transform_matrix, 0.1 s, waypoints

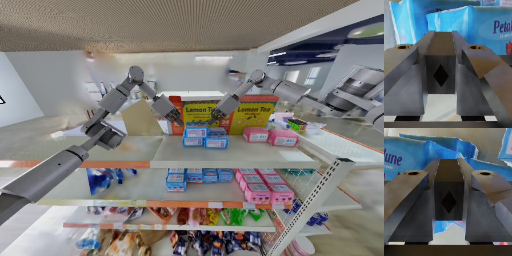R 751 -109 504, 19 59 -79, 20 -81 -55, 0. L 741 83 503, 14 -61 -78, -5 -79 61, 0. Base. Camera 96 -1 779, 90 2 -44, 1 -100 -1
right matrix: 0.961 0.198 0.194 0.751 0.048 -0.809 0.586 -0.109 0.273 -0.554 -0.787 0.504; gripper: 0.000
left matrix: 0.988 -0.052 0.143 0.741 0.047 -0.788 -0.614 0.083 0.145 0.614 -0.776 0.503; gripper: 0.000
base: 0.000 0.000 0.000

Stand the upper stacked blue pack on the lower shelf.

right matrix: 0.961 0.194 0.196 0.753 0.043 -0.808 0.588 -0.108 0.272 -0.557 -0.785 0.484
left matrix: 0.992 -0.062 0.111 0.742 0.019 -0.795 -0.607 0.081 0.126 0.604 -0.787 0.481
